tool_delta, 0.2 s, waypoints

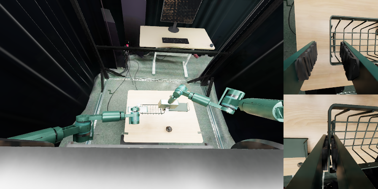R 229 874 324, -9 100 -1, -100 -9 0, 6. L 1 847 309, 11 94 34, 99 -11 -1, 36. Base. Camera 1055, 2 88 48, 100 -2 0

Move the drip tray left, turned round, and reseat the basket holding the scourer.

R500500500500500500494 L503497507500500500499 B500500500
